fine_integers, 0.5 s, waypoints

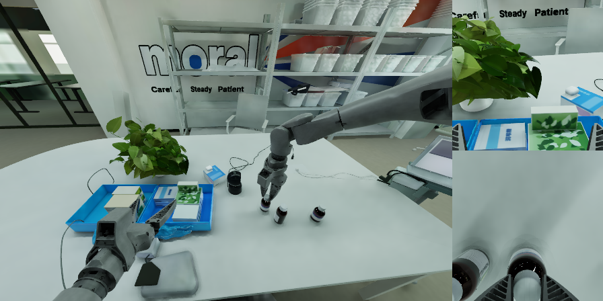R 475 -180 110, 1 0 -100, 73 68 1, 27. L 354 265 231, 95 1 -33, 0 -100 -3, 119. Base. Camera 49 24 658, 83 -1 -55, 0 -100 1
47491,-18014,11033,12453,28700,23,2689,35426,26543,23144,-25368,266,-18094,11904,0,0,0

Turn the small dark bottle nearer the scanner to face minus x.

45795,-17109,10456,2330,31314,33,2229,35411,26547,23158,-25353,267,-18112,11904,0,0,0
